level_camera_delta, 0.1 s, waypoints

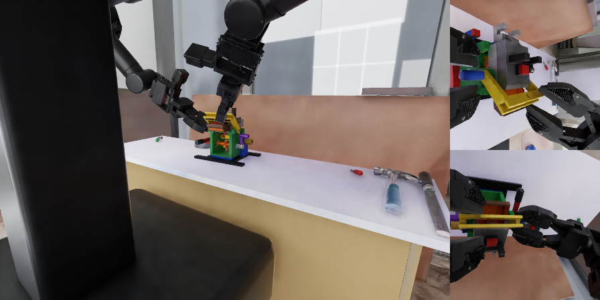R -1 68 734, -15 63 77, 38 -68 63, 34. L -57 127 824, 77 50 -40, -50 8 -86, 29. Camera 231, 0 25 97, 100 0 0

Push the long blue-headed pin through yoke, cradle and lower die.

R502499501500501498501 L498500502499501501501
